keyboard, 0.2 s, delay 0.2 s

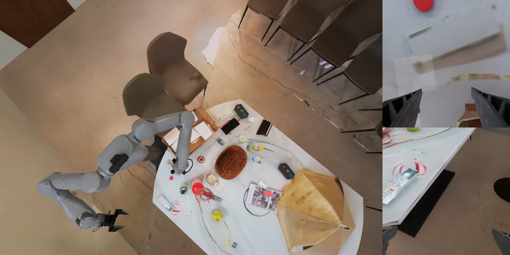R -480 1242 -489, 78 57 -26, -30 -3 -95, 82. L -103 1314 -113, -11 99 -11, -65 1 76, 45. Camera 1427, 0 99 15, 100 0 0

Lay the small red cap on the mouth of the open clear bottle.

L> a23 f18 s31
